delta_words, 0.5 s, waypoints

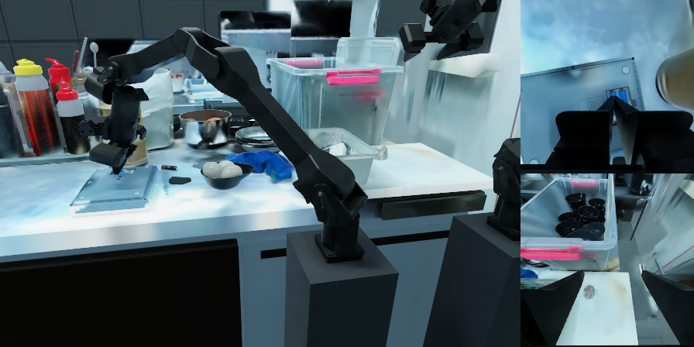R 403 54 887, -12 65 75, 98 -2 17, 86. L -341 293 750, -31 95 9, 1 -9 100, 0. Camera 335, 0 38 93, 100 1 0

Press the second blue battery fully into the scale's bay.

R right 0 tipaway 0 L right 7 up 12 tipright 1
